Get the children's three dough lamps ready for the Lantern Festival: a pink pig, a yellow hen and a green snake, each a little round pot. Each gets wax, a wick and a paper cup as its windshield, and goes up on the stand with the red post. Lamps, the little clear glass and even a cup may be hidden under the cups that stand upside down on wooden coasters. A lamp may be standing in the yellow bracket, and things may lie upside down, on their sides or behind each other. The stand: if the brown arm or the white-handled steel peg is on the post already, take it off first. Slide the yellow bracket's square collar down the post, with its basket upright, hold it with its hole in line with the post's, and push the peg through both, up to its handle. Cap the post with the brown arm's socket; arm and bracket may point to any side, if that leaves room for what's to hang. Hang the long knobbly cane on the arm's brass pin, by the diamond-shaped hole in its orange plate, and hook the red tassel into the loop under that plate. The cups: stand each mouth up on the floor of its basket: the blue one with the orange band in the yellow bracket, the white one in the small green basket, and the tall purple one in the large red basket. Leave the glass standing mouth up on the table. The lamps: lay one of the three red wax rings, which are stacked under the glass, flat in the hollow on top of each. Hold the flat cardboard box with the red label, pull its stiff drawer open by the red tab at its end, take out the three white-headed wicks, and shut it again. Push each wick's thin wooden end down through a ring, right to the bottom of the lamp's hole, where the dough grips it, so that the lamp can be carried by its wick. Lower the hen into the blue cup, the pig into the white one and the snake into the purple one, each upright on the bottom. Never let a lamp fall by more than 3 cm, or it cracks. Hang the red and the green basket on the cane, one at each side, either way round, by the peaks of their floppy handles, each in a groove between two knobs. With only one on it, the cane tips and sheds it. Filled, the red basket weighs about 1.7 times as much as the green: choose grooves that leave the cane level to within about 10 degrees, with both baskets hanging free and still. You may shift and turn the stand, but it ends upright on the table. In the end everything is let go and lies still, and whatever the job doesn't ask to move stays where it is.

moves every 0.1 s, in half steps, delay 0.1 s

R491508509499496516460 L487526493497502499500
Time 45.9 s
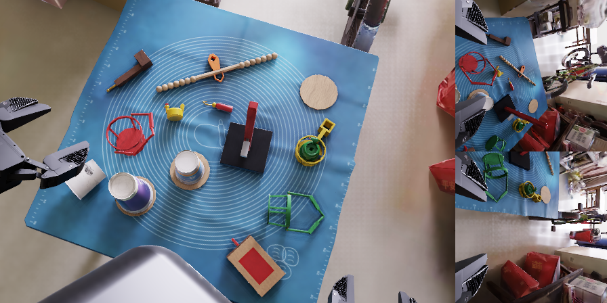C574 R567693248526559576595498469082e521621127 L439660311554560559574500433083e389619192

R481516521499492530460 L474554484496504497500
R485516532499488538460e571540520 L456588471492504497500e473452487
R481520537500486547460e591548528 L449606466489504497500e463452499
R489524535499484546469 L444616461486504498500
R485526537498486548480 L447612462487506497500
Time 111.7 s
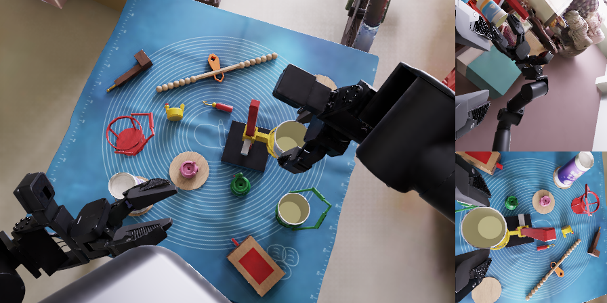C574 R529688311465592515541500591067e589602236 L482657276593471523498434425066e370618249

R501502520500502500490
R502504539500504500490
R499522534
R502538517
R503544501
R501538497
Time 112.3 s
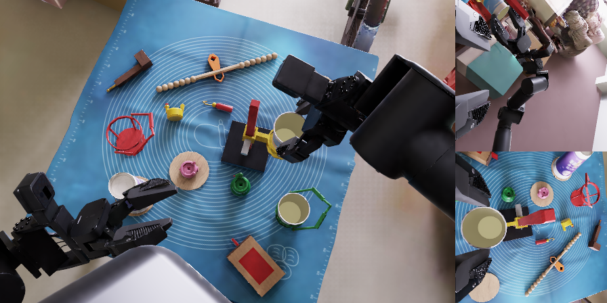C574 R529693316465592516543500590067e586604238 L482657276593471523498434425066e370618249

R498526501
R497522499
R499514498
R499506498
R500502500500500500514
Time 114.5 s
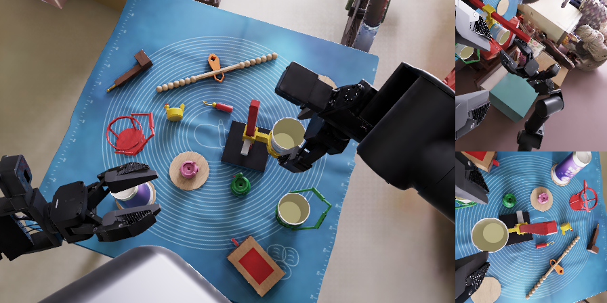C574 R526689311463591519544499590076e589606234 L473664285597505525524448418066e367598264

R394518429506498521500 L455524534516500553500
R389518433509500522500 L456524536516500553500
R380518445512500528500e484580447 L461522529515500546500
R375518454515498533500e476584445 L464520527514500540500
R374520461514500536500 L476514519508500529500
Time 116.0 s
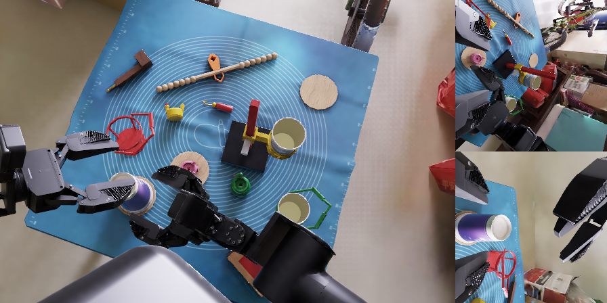C574 R455701288418542540544500590076e568643209 L459672296581550532545482413066e376568286

hold
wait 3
R475512513
R452526525
R450528521
R464532514
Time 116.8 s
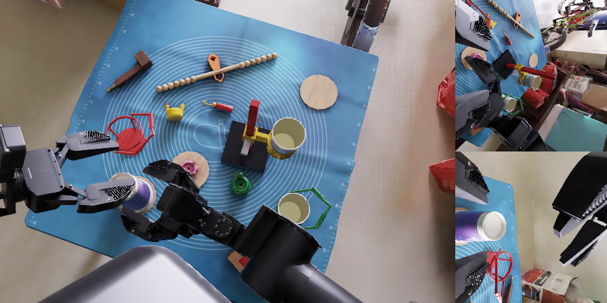C574 R449703292418541540544499590076e562645212 L459672296581550532545483413066e376568286

R478524509
R480516506
R489510501
R496506497
R500502496499500498460
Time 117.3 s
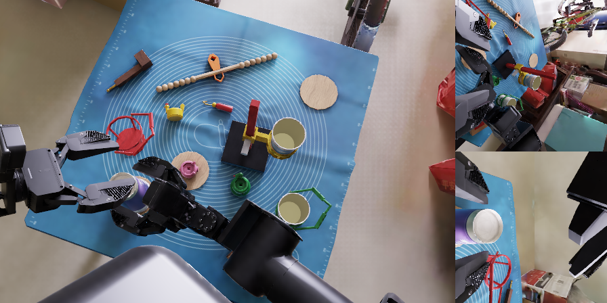C574 R444707294419542540544499590076e555646215 L459672296581550532545483413066e376568286

R498502496499500498460
R498500496500500500460
R501502497500500500460
R501502497500500500460
R499502498499500498460
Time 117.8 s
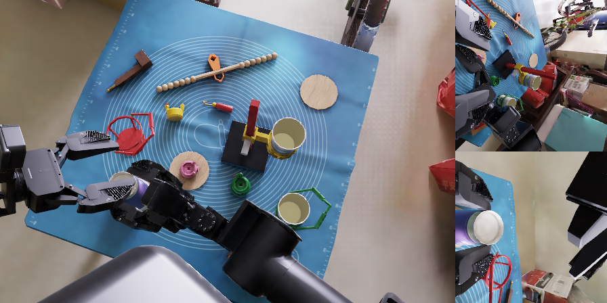C574 R444707294419542540544499590057e555646215 L459672296581550532545483413066e376568286

R501502497499500498460
hold
hold
hold
hold
hold
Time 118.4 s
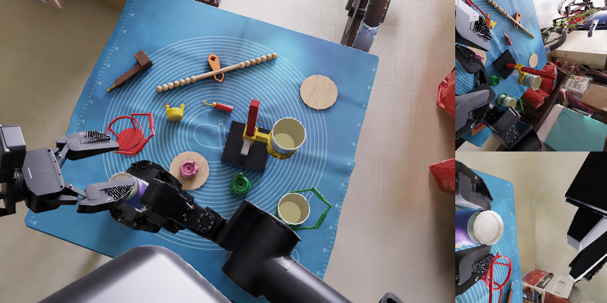C574 R444707294419543540544499590057e556646215 L459672296581550532545483413066e376568286

hold
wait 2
R500472500 L474500511507502496460
R500442500 L448498522514502493460
R496412505 L415504532521500494462
R496402506 L398502539525502492479
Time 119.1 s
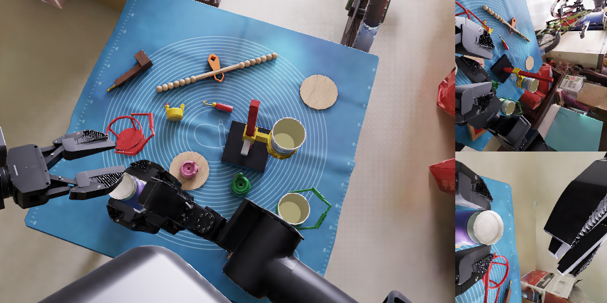C574 R444701293419544540544500590057e559645215 L452671299583544534544488411035e374571284

R500406504502500504490 L401504535523502493491
R504412503500500504490 L414504530523502493500
R529436499493502513490 L445504515525502492500
R549454495490504521490e536500457 L468504503525502492500
R585476490482510530490e548502423 L510502484526502489500
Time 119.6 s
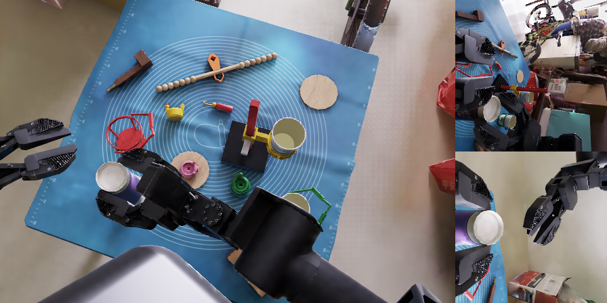C574 R448681292417540538544506590057e567642214 L433671306587529541541504409021e368583275

R599476478473510543490 L537504472526502489500
R617482483471512544490 L573504454529504487500
R621486485471514544490 L591504445532504488500
R620484484471512544490 L602500436532504484500
R621486481470512542490 L602500436532502484500
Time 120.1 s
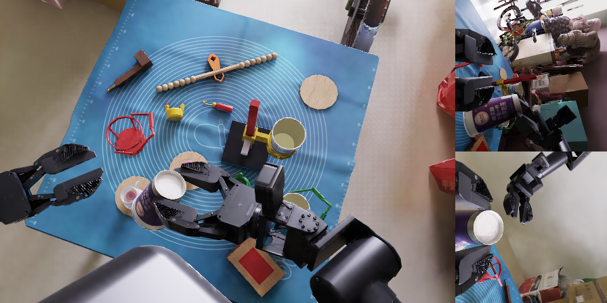C574 R474675286409515538541545580057e579639194 L447672294590510543540525412021e366598266

R624486484472512541490e518486435 L602502436531502486500
R622488480471512544490e513486442 L602502436531504486500
R617490483472512541490 L599502438530502484500e526588428
R610494482474510536490 L596502442530502484500e536588425
R589494486477510530490 L577506449526500489500
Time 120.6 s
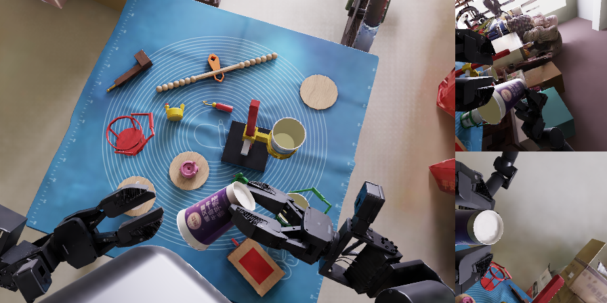C574 R504669281412489546521577561057e585635181 L473673277591486539541544420021e370617253

R575496489481508525490 L566506457522500491500
R553496489488504520490 L551504472517500494500
R541500492490504512490 L537502481511500495500
R521502496494502505490 L518502491
R506502499e493506495 L505502497
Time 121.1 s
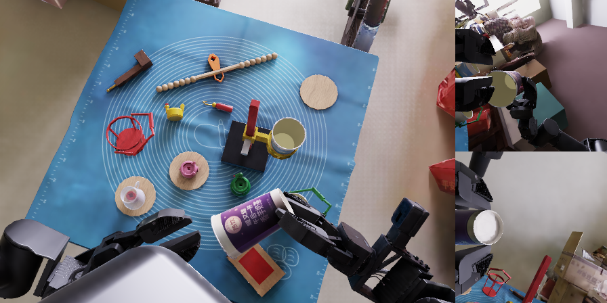C574 R519667278417479552509587549057e588631177 L487674268590474535544554428021e378630244

Re491508496
hold
hold
hold
hold
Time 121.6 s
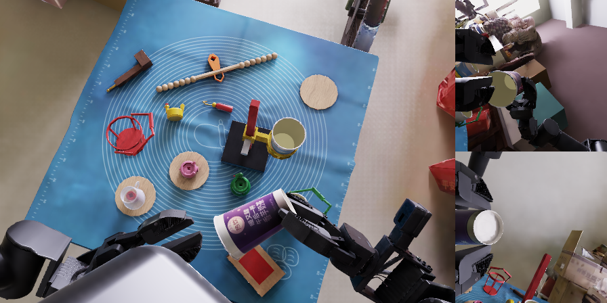C574 R519668278417480552509587548057e587632176 L487674268590474535544554428021e379630243

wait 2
L522494507
L541486515
L542482517
L533486512
L527490509
L522490507
